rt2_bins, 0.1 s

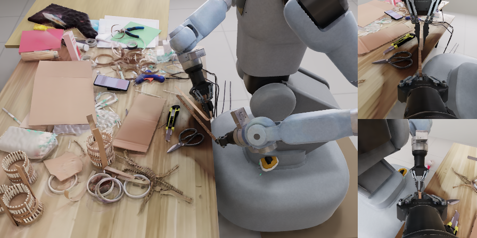R 173 -6 98, -30 61 -73, 90 44 0, 11. L 150 42 8, 29 -60 -74, -90 -44 0, 10. Camera 371 918 973, -6 -72 -69, -100 9 0

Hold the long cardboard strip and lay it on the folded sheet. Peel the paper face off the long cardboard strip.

0 128 128 128 128 129 128 250 128 128 128 128 128 128 250
